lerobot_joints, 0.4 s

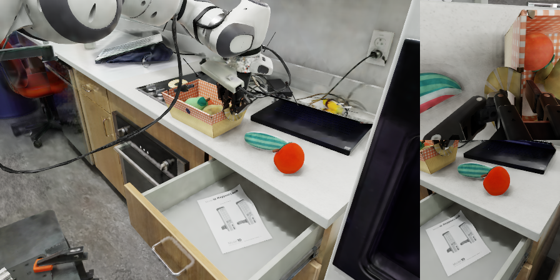R joints 18 52 -10 -64 24 116 -4, 744 219 275, -2 24 -97, -10 97 24, 28. Camera 179 -447 695, 51 69 -51, 81 -59 0
{"j1.pos": 18.5, "j2.pos": 52.3, "j3.pos": -9.6, "j4.pos": -64.4, "j5.pos": 23.9, "j6.pos": 116.2, "j7.pos": -3.5, "grip.pos": 32}

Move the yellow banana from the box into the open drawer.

{"j1.pos": 18.5, "j2.pos": 49.5, "j3.pos": -10.3, "j4.pos": -64.4, "j5.pos": 23.6, "j6.pos": 113.7, "j7.pos": -1.3, "grip.pos": 32}
